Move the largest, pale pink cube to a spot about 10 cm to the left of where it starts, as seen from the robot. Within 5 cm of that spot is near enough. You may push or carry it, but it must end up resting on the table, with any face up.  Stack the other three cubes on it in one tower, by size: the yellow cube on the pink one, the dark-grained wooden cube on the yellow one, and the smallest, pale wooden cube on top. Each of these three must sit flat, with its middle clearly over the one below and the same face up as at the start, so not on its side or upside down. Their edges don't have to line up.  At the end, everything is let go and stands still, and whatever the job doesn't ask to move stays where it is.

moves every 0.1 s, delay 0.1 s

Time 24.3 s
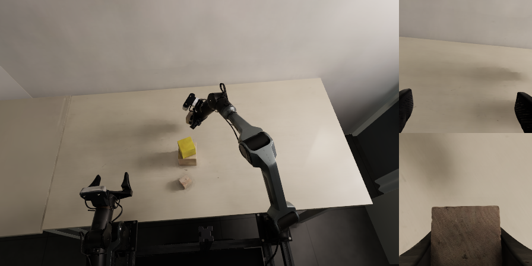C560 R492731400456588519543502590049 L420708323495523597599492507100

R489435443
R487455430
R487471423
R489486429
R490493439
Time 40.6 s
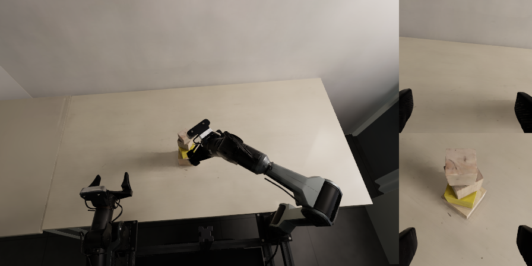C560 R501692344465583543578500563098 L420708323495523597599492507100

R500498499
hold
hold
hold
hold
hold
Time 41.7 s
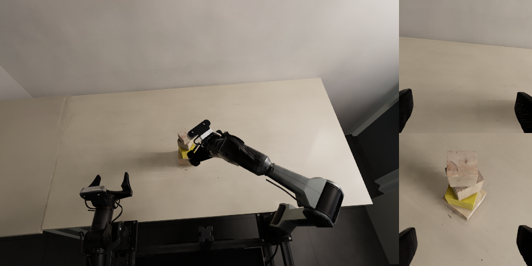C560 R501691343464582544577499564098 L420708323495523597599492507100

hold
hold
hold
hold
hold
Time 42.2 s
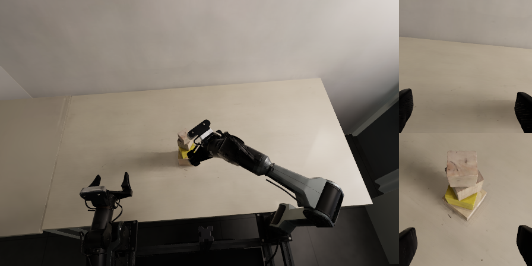C560 R501691343464582544577499564098 L420708323495523597599492507100

hold
hold
hold
hold
hold
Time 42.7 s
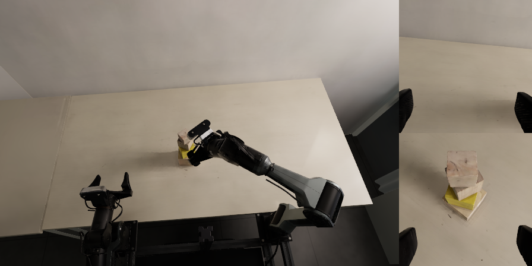C560 R501691343464582544577499564098 L420708323495523597599492507100

done
